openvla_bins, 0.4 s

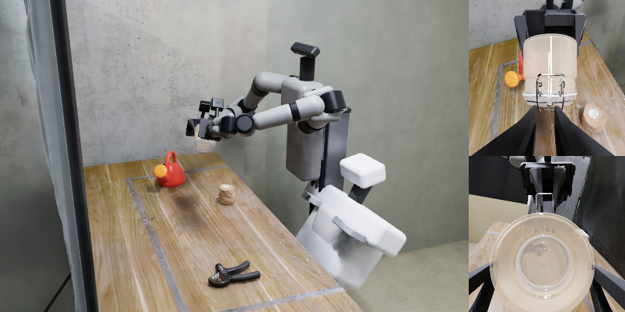R -116 -90 1848, 19 28 -94, -97 -11 -23, 79. L -91 -81 1724, -25 11 96, 96 14 24, 15. Camera 845, 0 -94 -34

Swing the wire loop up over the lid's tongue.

128 128 128 128 128 128 109 125 134 139 142 131 131 53
